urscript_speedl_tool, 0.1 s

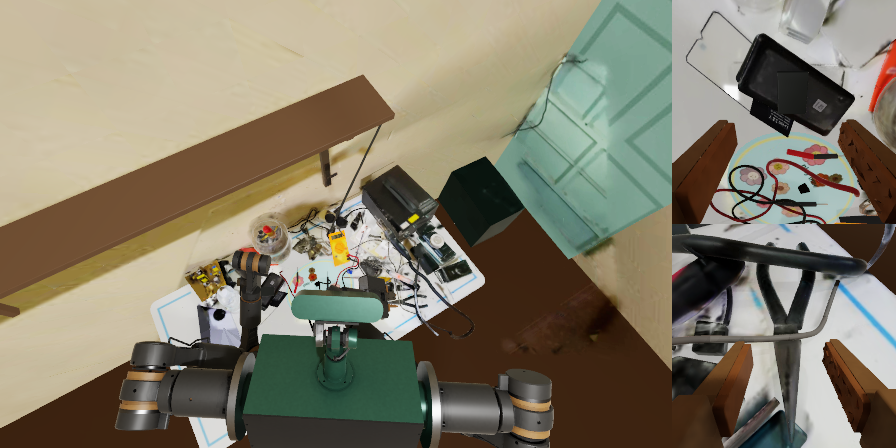R 202 1326 310, 76 65 5, 6 1 -100, 33. L -276 1227 338, 0 100 1, -4 -1 100, 47. Camera 1367, -1 91 42, 100 1 0

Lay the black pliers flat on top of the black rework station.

speedl(in_tool([-0.002, 0.003, 0.010, 0.00, 0.00, 0.00]), a=5) # right
rq_move(143) # right
speedl(in_tool([0.000, 0.000, 0.000, 0.00, 0.00, 0.00]), a=5) # left
rq_move(87) # left
